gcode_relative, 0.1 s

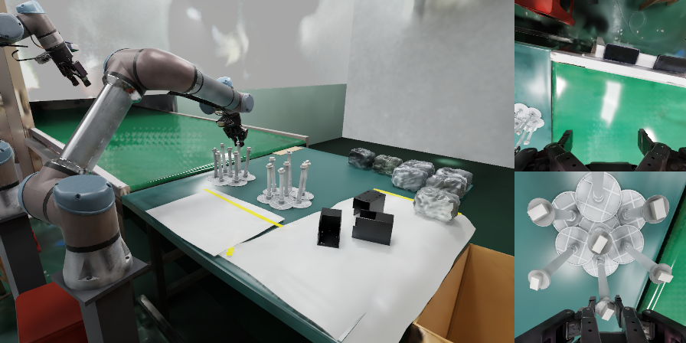R 836 -100 144, 34 0 -94, 0 100 0, 28. L 376 364 423, 47 1 -88, 0 100 1, 88. Camera -303 -982 489, 78 53 -32, 56 -83 0

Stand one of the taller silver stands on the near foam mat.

T1 G91 G1 X12.1 Y0.1 Z0.1 A0.2 B0.0 C0.0 S0.0
